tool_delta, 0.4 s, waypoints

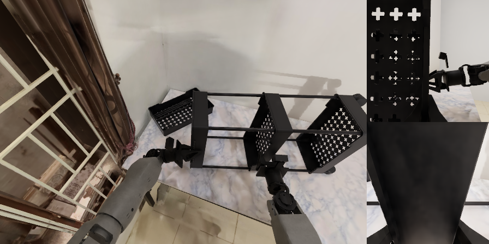R 334 685 361, 7 16 99, 100 0 -7, 46. L 52 649 358, 92 -40 -6, -7 0 -100, 5. Base. Head 0 52. Camera 833, -1 79 62, 100 2 0

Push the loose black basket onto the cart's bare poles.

R500498500501500499456 L498500501501499500539 B500500500
